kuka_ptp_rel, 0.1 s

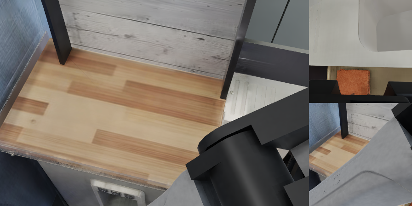R joints -57 136 91 -49 -37 -51, 273 -281 -46, 48 37 -79, -1 -90 -43, 24. Camera -8 -124 610, 50 13 -85, 26 -97 0

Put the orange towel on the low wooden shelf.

PTP_REL {A1 0.02, A2 -0.67, A3 -0.25, A4 0.00, A5 0.37, A6 0.03}
GRIP(24.5)
